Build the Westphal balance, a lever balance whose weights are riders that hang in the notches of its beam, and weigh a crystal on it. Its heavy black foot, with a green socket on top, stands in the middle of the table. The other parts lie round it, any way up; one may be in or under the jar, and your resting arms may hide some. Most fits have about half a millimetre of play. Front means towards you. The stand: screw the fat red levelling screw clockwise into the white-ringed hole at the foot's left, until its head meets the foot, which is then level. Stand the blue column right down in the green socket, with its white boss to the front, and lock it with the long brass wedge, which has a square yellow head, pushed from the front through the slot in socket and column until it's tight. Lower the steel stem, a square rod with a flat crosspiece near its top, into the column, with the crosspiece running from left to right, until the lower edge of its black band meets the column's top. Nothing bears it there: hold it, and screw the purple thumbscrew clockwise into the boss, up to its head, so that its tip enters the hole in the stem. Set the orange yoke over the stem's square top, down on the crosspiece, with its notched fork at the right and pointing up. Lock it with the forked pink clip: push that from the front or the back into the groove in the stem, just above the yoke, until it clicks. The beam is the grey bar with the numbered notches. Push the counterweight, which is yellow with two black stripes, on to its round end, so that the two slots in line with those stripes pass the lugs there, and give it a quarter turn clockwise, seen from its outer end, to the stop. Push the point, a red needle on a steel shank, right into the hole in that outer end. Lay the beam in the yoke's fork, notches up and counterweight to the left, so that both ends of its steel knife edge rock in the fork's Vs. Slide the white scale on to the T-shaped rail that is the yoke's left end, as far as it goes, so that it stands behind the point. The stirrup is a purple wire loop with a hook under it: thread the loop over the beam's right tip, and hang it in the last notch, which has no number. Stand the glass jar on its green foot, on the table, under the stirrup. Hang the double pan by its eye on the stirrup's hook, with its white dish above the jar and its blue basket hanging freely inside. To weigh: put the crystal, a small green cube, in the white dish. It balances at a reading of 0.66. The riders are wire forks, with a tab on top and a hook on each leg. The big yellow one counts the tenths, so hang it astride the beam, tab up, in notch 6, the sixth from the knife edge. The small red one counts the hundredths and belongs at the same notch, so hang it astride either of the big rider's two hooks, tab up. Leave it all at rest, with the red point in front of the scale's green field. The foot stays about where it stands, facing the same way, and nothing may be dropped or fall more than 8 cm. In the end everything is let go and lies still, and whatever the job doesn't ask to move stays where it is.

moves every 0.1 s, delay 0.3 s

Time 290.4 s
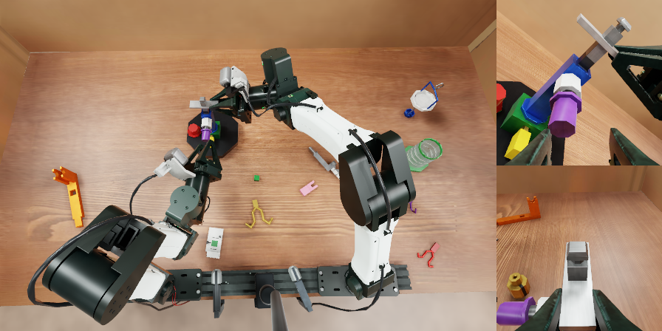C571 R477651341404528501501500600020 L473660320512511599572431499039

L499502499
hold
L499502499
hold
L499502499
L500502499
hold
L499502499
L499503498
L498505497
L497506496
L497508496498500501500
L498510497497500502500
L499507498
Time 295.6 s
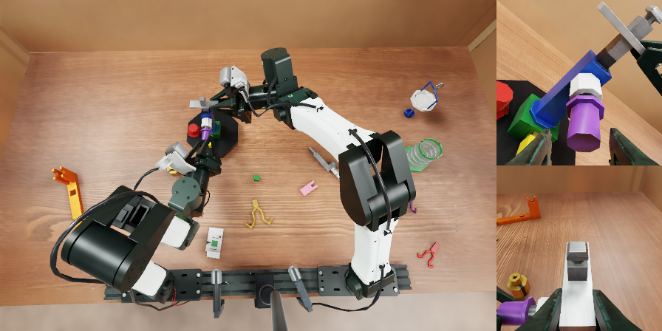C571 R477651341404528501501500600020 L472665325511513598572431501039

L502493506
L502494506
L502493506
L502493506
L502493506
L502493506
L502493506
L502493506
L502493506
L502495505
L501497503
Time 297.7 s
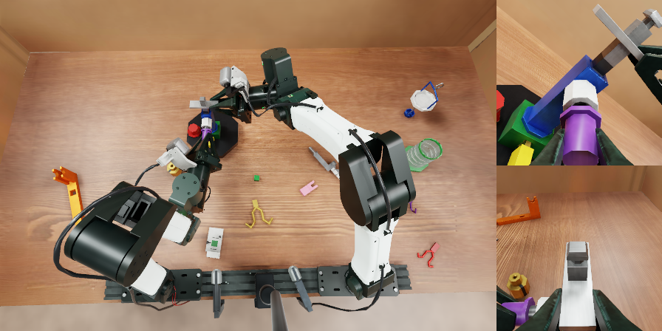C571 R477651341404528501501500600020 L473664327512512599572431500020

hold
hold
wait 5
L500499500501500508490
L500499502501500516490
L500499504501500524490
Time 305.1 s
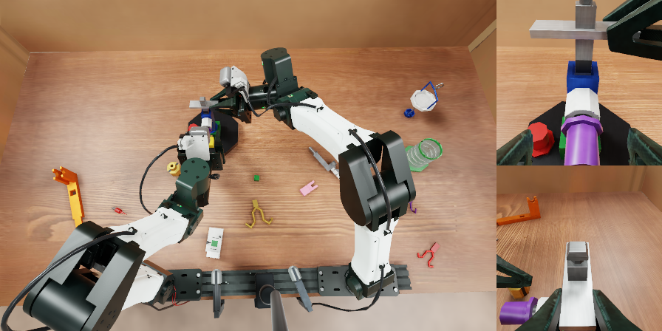C571 R477651341404528501501500600020 L472662328502527596600490501064

L504515493494504455500
L504518492493504456500
L503519493492504456500
L503519493491504459500
L503519492491504461500
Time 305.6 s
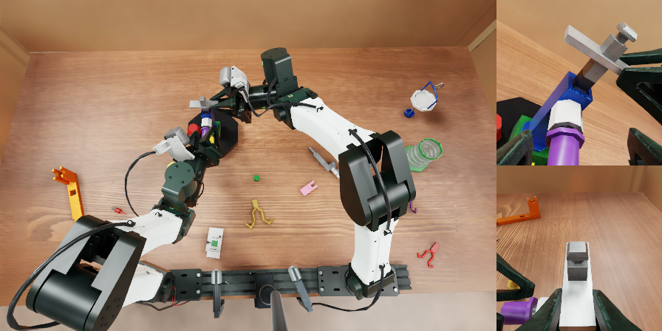C571 R477651341404528501501500600020 L472659329517517597577437497064

L503518492492504473500
L501519493492503485500
L500515493493502493500
L499512494495501497500
L499512494496501499500
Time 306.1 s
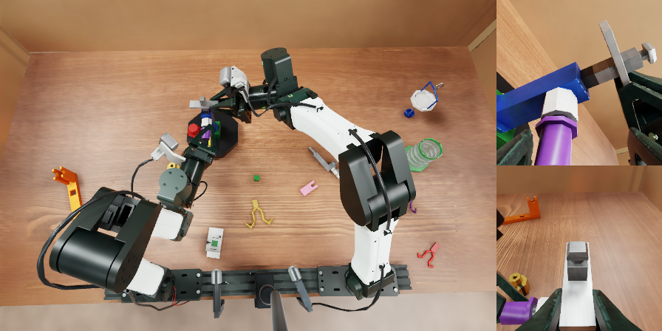C571 R477651341404528501501500600020 L473660329526508596541409497064

L498512494496501500500
L498512494496501501500
L498512494496501501500
L498512494496500501500
L498512494497500501500
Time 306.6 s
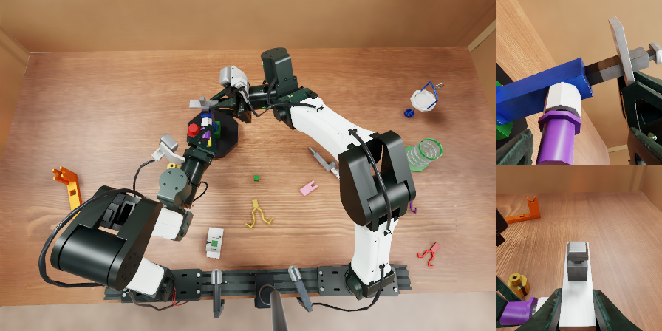C571 R477651341404528501501500600020 L474661329528509596536407498064

L497512494497500501500
L497512494496500501500
L497513494496500501500
L497513494496500501500
L498513494496500501500
L498513494496500501500
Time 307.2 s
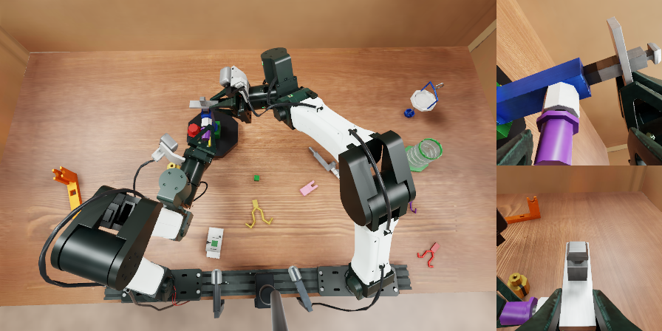C571 R477651341404528501501500600020 L474660329528508596536407498064

L497513494496500501500
L497513494496500501500
L498513494496500501500
L498513494496500502500
L497513494496500502500
L497512494496500502500
L497512494496500502500
L498512494497500501500
L498510494497500501500
L497511494497500501500
L497512494496500501500
L498512494496500502500
L498512494496500501500
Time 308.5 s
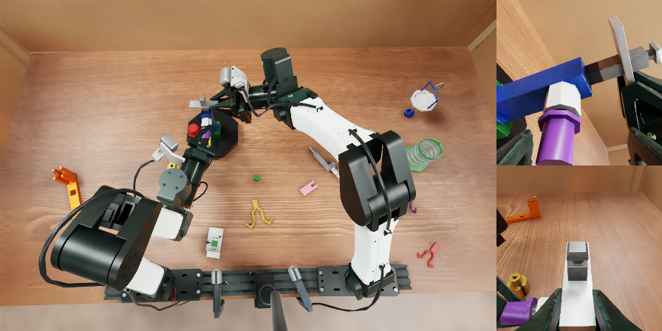C571 R477651341404528501501500600020 L474661328528509596535407498064

L497511494497500501500
L497510495497500501500
L498507496498500501500
L499504498
L499504498
L499503498
L499500498
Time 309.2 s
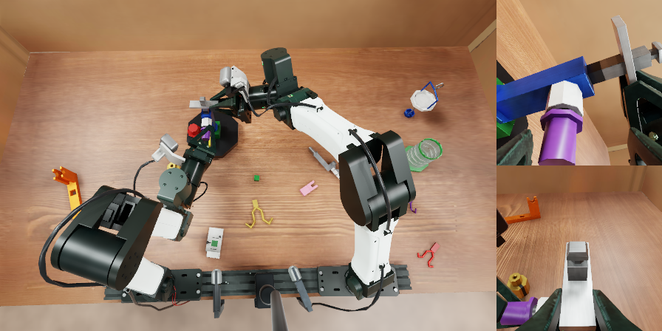C571 R477651341404528501501500600020 L474661328528510596536407499064

L499500498
L499500498
L499500498
L499501498
L499501498
L499501498
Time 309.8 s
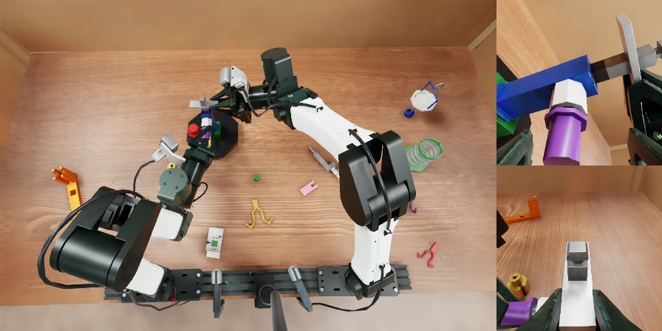C571 R477651341404528501501500600020 L474662328528511595536407500064

L499501498
L499501498
L499501498
L499501498
L499502498
L499502498
L499502498
L499502498
L499502498
L499502498
L499502498
L499502499
L499502498
L499502498
L499502499
L499502498
L499503498
L498505497
L498507496
L498510495498500501500
L498513496496500502500
L498512496496500502500
L498511497497500501500
L499510497
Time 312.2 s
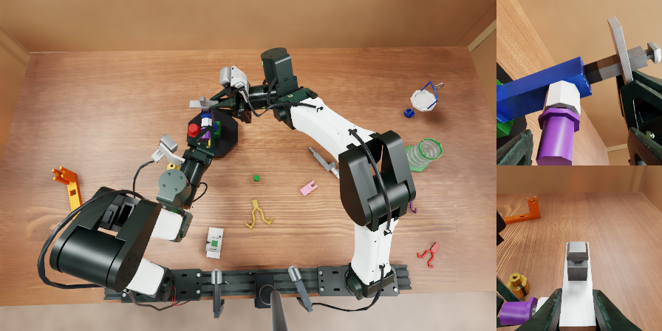C571 R477651341404528501501500600020 L473660328528509596535407498064

L499510497497500501500
L498510497497500501500
L498510497497500501500
L499510498497500501500
L499510498
L499510498
L499510498
L499510498
L499510498
L499510498497500501500
L499510498
L499509498
L499509498
L499509498
L499509498
L499508498
L499508498
L499506498
L499505499
L499505499
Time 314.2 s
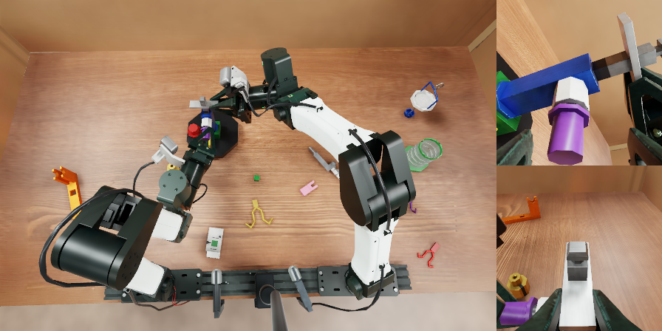C571 R477651341404528501501500600020 L473662327528511595536407500064

L499505499
L499505499
L499505499
L499505499
L499504499
L499503499
L500502499
L500502499
L499502500500500502500
L499503502500500505500
L499503503500501506500
L499503503500500505500
L500500503501501503500
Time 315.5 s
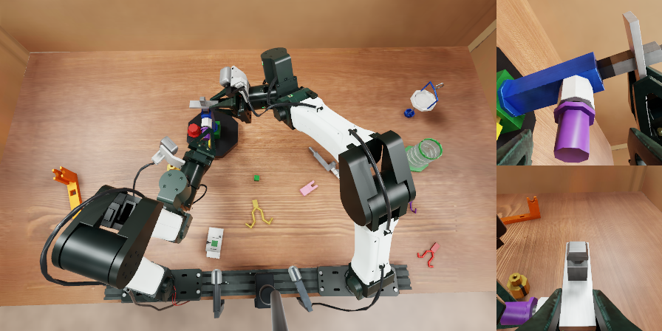C571 R477651341404528501501500600020 L473663327528512595536407501064

L501500503
L501500503
L501499503
L501497503
L501497503
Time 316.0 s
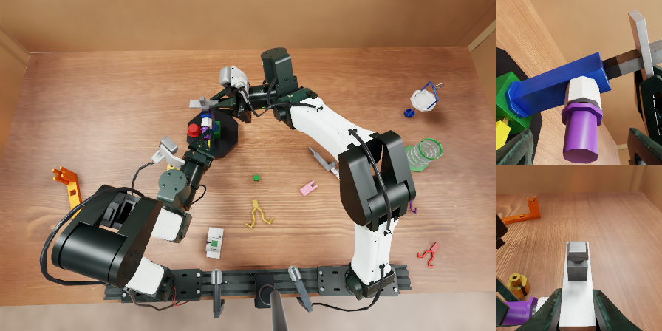C571 R477651341404528501501500600020 L472664327527514595539408502064

L501497503
L501497503
L501497503
L501497503
L501497503
L501497503
L501497503
L501497503
L501497503
L501497502
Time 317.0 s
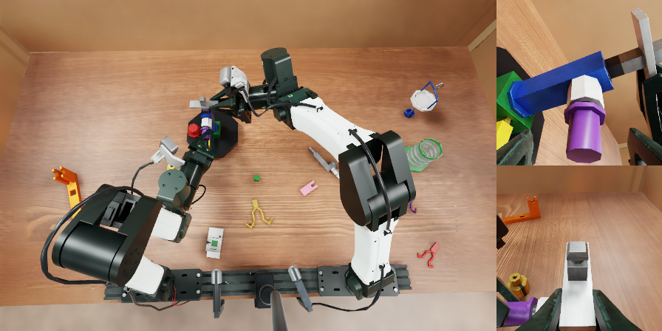C571 R477651341404528501501500600020 L472665327528514595540408502064

hold
hold
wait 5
L500500500500500500460
L500500500500500500460
L500500500500500500465
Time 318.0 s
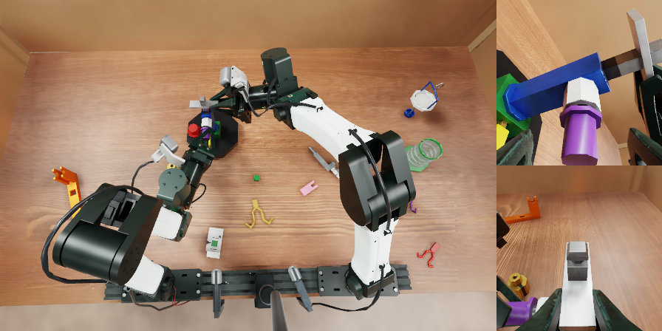C571 R477651341404528501501500600020 L473664328528513595541409500064

L500500500500500500484
L500500500500500500490
L500500500500499500490
L500500500500499500490
hold
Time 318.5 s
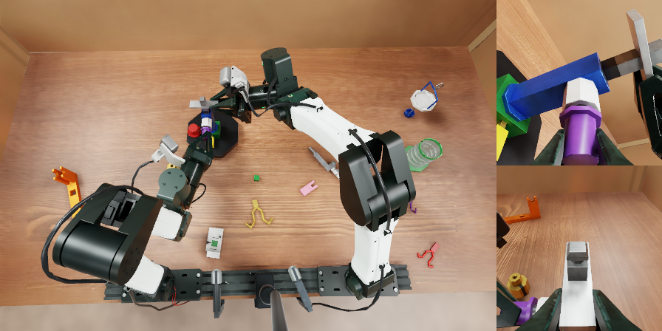C571 R477651341404528501501500600020 L473664328528513595541409500020

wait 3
L499500500500499509490
L499500502501499517490
L498500502501499524490
L498500502501499527490
L498500501502499529490
L498500500502499529490
L498500500502499530490
L498500500502499530490
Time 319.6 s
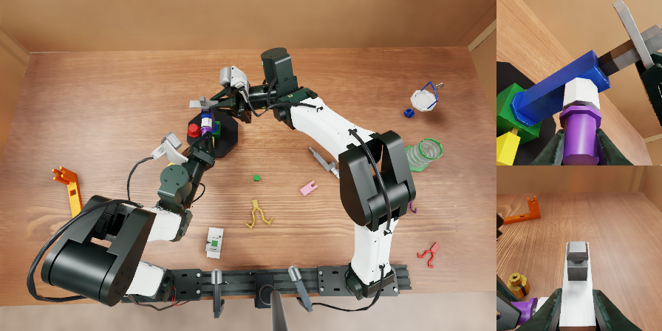C571 R477651341404528501501500600020 L473664328525519595559420500020

L497500500501499530490
L497500500501499530490
L497500499501499531490
L497500499502499531490
L497500499501499531490
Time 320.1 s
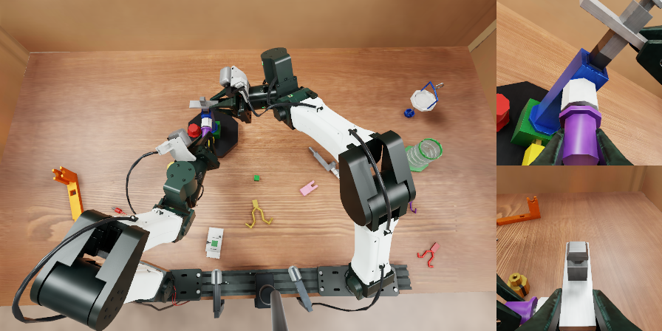C571 R477651341404528501501500600020 L473664328517525595584446500020

L497500499501499530490
L497500499501500530490
L497500499501500530490
L497500501500499531490
L497500503500499531490
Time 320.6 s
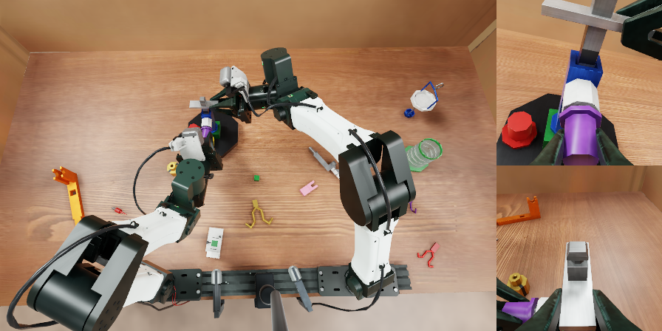C571 R477651341404528501501500600020 L473664328506529596598480499020

L498500504500499530490
L497499504501499530490
L497499503501499530490
L497500501500499530490
L498500500500499529490
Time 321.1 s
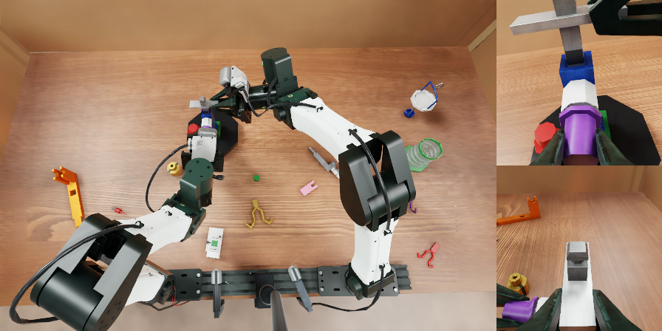C571 R477651341404528501501500600020 L472664328496529596599516499020

L497500500500498527490
L497500500500498523490
L497500500500499520490
L498500500500499518490
L498500500500499518490
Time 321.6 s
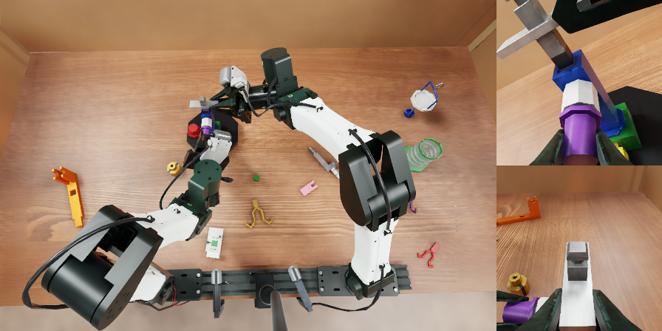C571 R477651341404528501501500600020 L472664329487525596587549499020

L498500500500499517490
L498500500500498517490
L498500500500498517490
L498500500500498517490
L498499500500499516490
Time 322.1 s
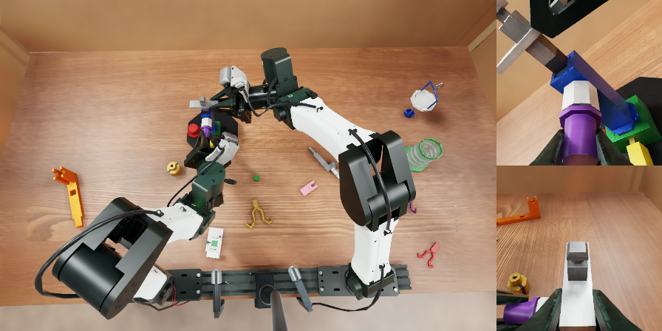C571 R477651341404528501501500600020 L472664329482521596575567499020

L498500500499499516490
L498500501499498516490
L498499501500498516490
L498499500500498516490
L498499500500499517490
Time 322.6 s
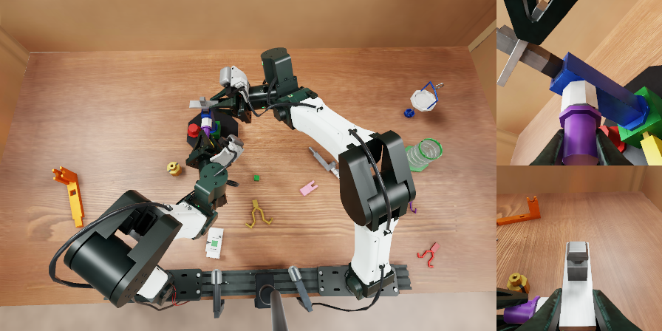C571 R477651341404528501501500600020 L472664329479517596560580499020

L498499500500499517490
L498500500500498516490
L498499499500499516490
L498499499500499516490
L498499499499499516490
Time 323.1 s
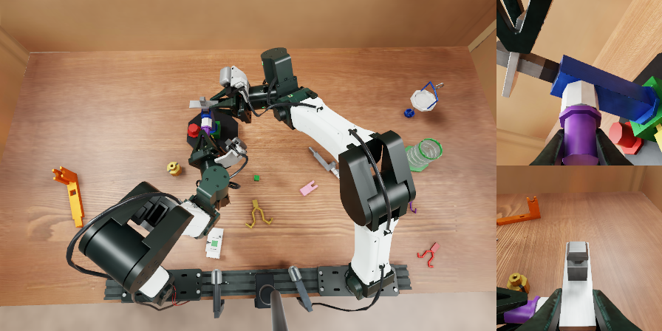C571 R477651341404528501501500600020 L472664329475511596543590500020

L498500498499498516490
L498500498500498515490
L498500500500498513490
L498500500499498509490
L498500500499499505490
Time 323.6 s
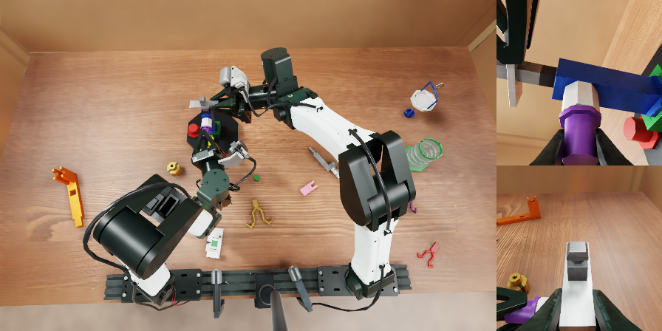C571 R477651341404528501501500600020 L472664329474506596525597500020

hold
hold
L500500500
hold
hold
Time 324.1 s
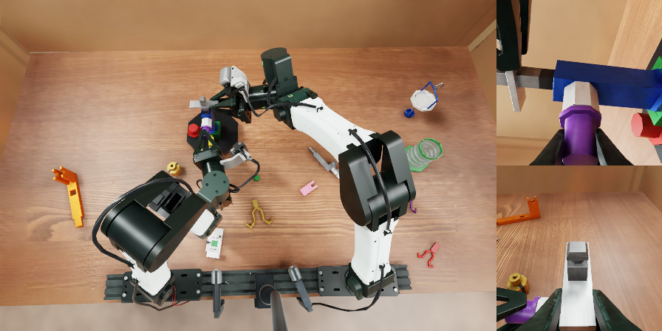C571 R477651341404528501501500600020 L471664329473504596515599500020

hold
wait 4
L499500500500500500540
L499500500500500500540
L500501500500501500530
L501501499500502500508
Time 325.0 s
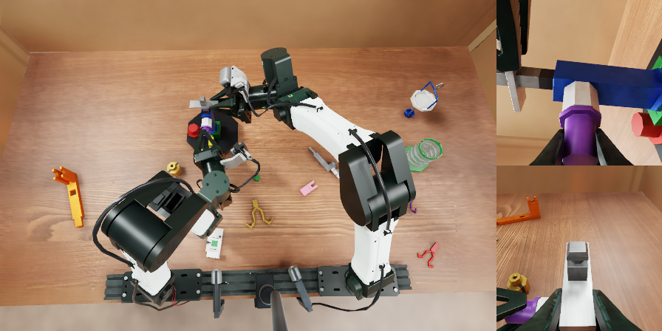C571 R477651341404528501501500600020 L471664329473504596515599500027

L502501499
L502502499
L502502499
L502502499
L502502499
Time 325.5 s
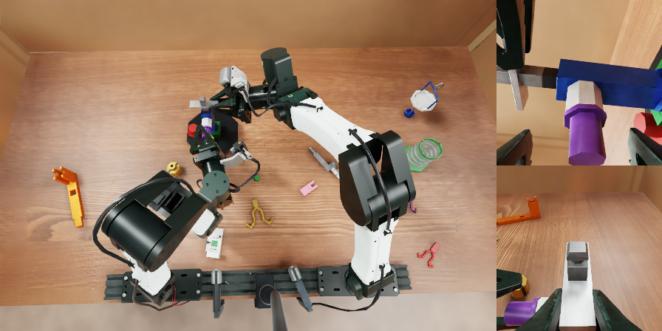C571 R477651341404528501501500600020 L471664329472503596516599501065

L502502499
L503502499500504491500
L503502498500507481500
L503501498502509470500
L502496497505511461500
L503497496504510456500
L505499495503510455500
L506497496503508452500
L504499496501506452500
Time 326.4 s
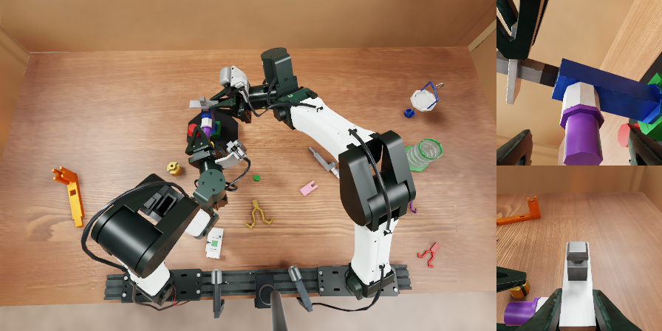C571 R477651341404528501501500600020 L471665329479508597540592501065

L503500496500504452500
L503499495500503451500
L502499495500503452500
L501500495499502452500
L501501495498502452500
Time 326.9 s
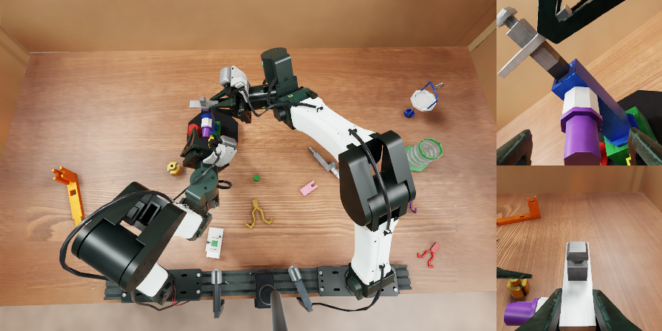C571 R477651341404528501501500600020 L472664329490513599581558500065

L502500495498502452500
L502501495499502452500
L502501494498503452500
L501502494498503453500
L502503494497503453500
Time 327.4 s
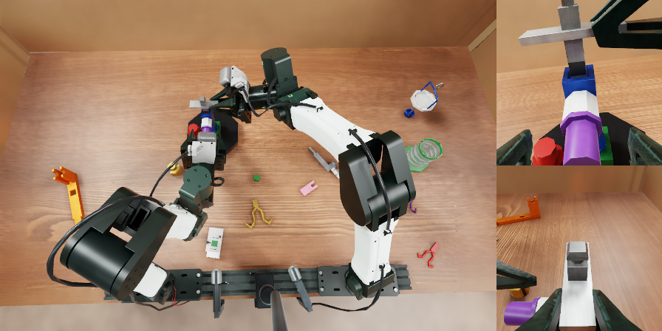C571 R477651341404528501501500600020 L472663330498515599600505501065

L503503494498503453500
L503506494496503454500
L502511494495503457500
L501510494495503460500
L501511494495503472500
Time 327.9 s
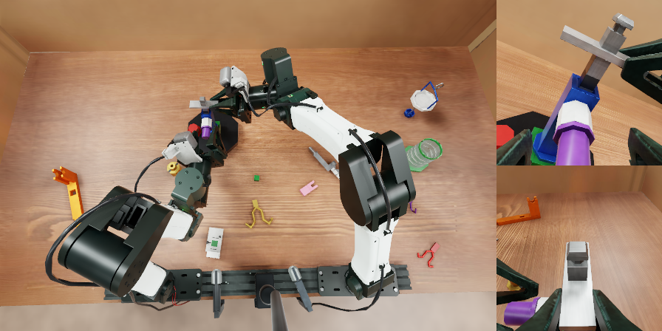C571 R477651341404528501501500600020 L472661330507511599587450499065

L501510493495503484500
L501508494496502492500
L500507494497502496500
L499507494497502498500
L499507494497502499500
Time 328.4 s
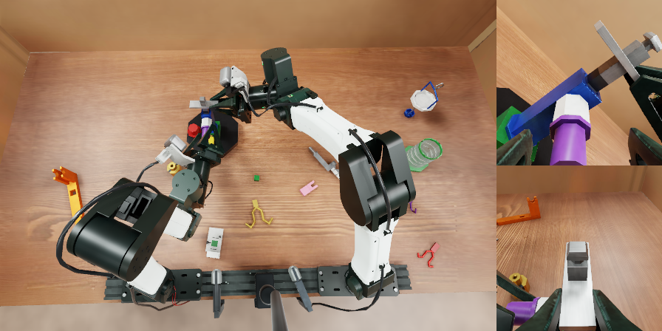C571 R477651341404528501501500600020 L473662330512508599562421499065

L499507494497502499500
L499507494497502500500
L499507494497501500500
L498507494
L498507494
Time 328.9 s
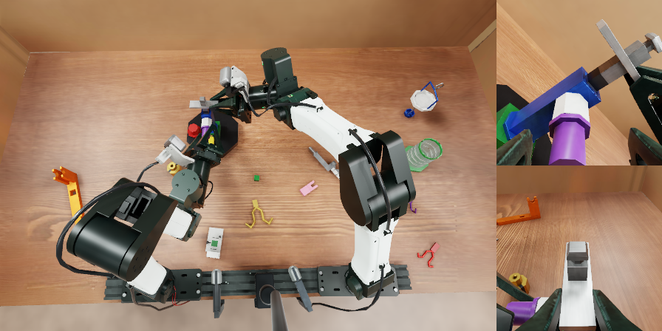C571 R477651341404528501501500600020 L473662330512508599560420499065

L498507494
L498507494
L498507494
L498507494497501500500
L498507494
L498507494
L498507494
L498507494
L498507494
L498507494
L498507494
L498507494
L498507494
L498507494
L498507494
L498507494
L499505496
L500502498
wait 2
L500499499500501500460
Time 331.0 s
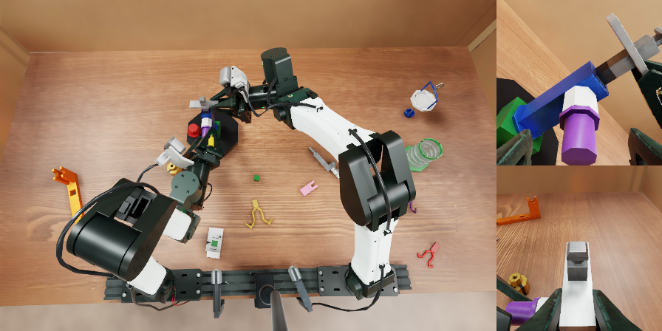C571 R477651341404528501501500600020 L472663329513510599560420501065

L500499499500501500460
L500499499500500500464
L500498499501500500483
L500498499501500500490
L500499499500500500490
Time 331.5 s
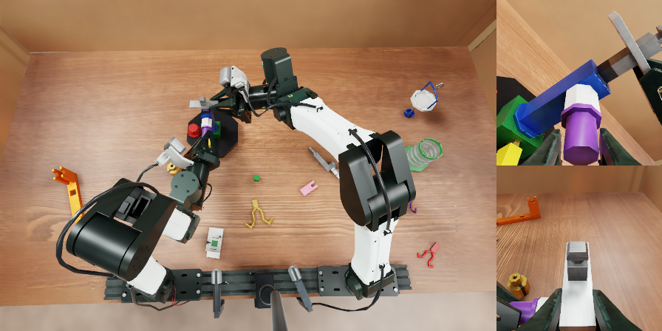C571 R477651341404528501501500600020 L472664328513511598560420501023

L500499499500500500490
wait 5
L500499500501500504490
L500499501501500509490
L500499503501500513490
L500498504501500516490
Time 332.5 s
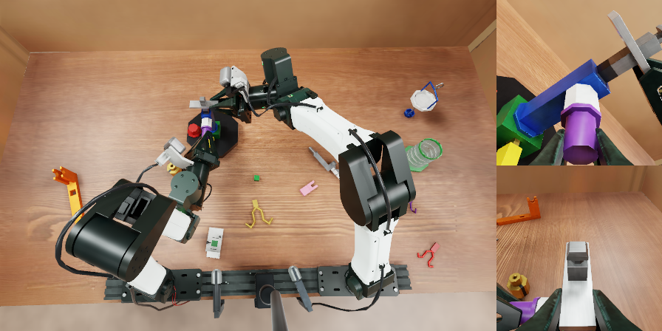C571 R477651341404528501501500600020 L473664328513511598560420501020

L501498506501500517490
L501498508502500518490
L501498509502499518490
L501498510502499518490
L500498510502499518490
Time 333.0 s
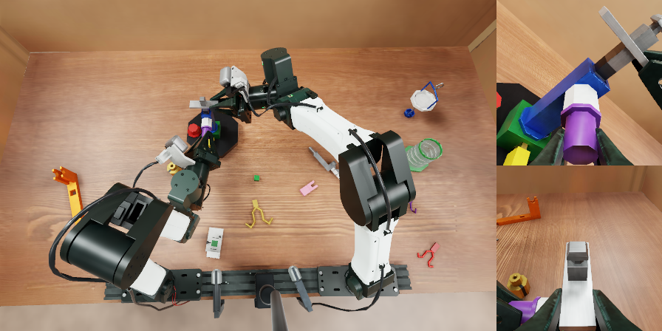C571 R477651341404528501501500600020 L472664328513513598570428500020

L500498509502498518490
L501498508502498519490
L500498507502498520490
L499498507502498520490
L499498507502498520490
